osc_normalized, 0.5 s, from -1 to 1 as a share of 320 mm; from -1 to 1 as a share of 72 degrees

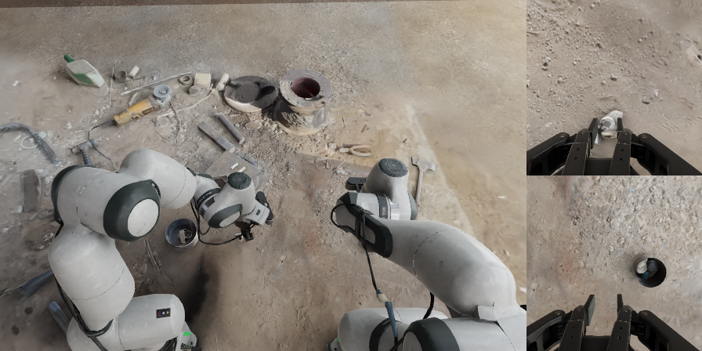R 333 -300 173, -3 3 -100, 0 -100 -3, 34. L 363 82 28, -7 1 -100, -93 -37 6, 31. Camera -95 -26 1170, 53 4 -85, 4 -100 -2

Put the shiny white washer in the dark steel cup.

[0.000, 0.000, 0.000, 0.000, 0.000, 0.000, 0.22, 0.001, 0.001, -0.013, 0.000, 0.000, 0.000, 0.37]
